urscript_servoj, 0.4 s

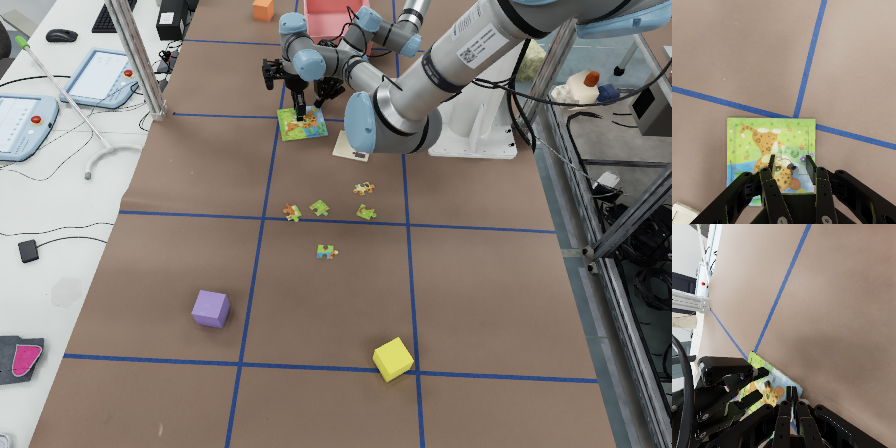R joints 22 -59 83 -47 80 134, 474 -62 20, 49 31 -82, -69 -43 -58, 6. L joints -33 -153 -54 -104 -112 -81, 535 -16 17, 0 0 -100, 25 -97 0, 52. Camera 397 1098 1017, 0 -57 -82, -100 -3 2
servoj([0.3806, -1.0254, 1.4547, -0.8134, 1.3963, 2.3335]) # right
rq_move(239) # right
servoj([-0.5795, -2.6762, -0.9406, -1.8183, -1.9592, -1.4100]) # left
rq_move(103) # left

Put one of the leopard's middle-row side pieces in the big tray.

servoj([0.3804, -1.0270, 1.4558, -0.8202, 1.3996, 2.3331]) # right
servoj([-0.5769, -2.6796, -0.9374, -1.8204, -1.9585, -1.4115]) # left
rq_move(133) # left
